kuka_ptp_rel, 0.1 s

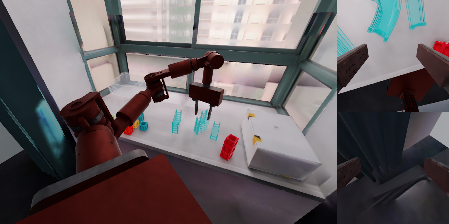R joints 113 -77 -85 -78 17 53 -9, 613 -405 -99, 76 1 -65, 1 -100 0, 94. L joints -11 55 -7 -63 -92 104 -47, 557 473 163, 3 -2 -100, 32 -95 2, 69. Torso joints 480. Base. Head 58 33. Camera 78 45 589, 43 71 -55, 86 -52 0

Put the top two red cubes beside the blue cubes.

L: PTP_REL {A1 -0.27, A2 4.85, A3 -0.26, A4 2.89, A5 -0.04, A6 0.18, A7 -0.11}
L: GRIP(69.6)
SET_base({forward 0.0, left 0.0, turn_left -0.06})
